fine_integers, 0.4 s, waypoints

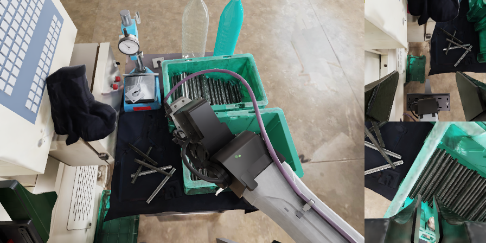R 274 -56 180, 48 22 -85, 54 -84 9, 17. L 155 234 369, 81 -1 -59, -1 -100 0, 87. Camera 107 -10 706, 43 -2 -90, -5 -100 0
27436,-5595,18013,-28236,-8754,-8345,1749,15465,23426,36892,28003,-173,14214,8689

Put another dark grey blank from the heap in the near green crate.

27078,1291,18833,-27227,-12255,-9577,1734,15486,23419,36905,27997,-179,14216,8700
